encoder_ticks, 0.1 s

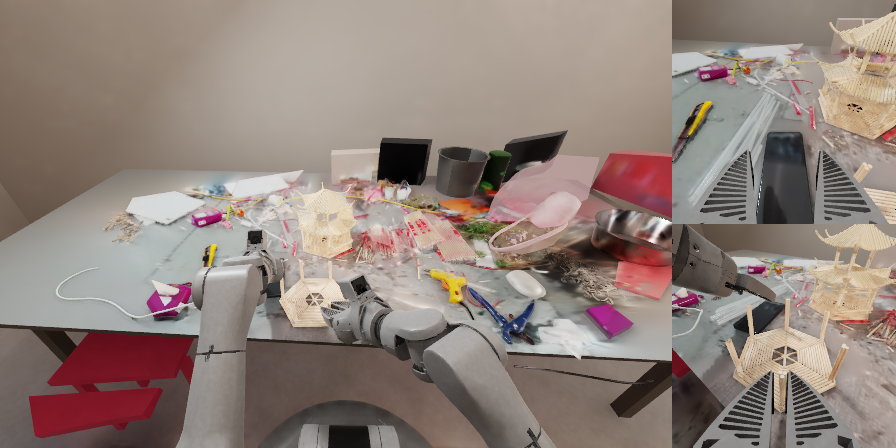R joints -79 -13 -27 -134 5 -66 5, 346 52 57, 66 47 -59, 58 -82 0, 16. L joints 70 -11 1 -123 7 69 9, 490 233 78, 80 13 -59, 16 -99 0, 87. Base. Camera -118 24 612, 84 1 -54, 2 -100 0
1147,1903,1742,521,2101,1301,2106,16,2841,1925,2064,652,2123,2829,2149,87,0,0,2048

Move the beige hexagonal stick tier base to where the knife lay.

1147,1903,1742,522,2101,1301,2106,5,2842,1934,2066,651,2099,2829,2171,88,0,0,2048
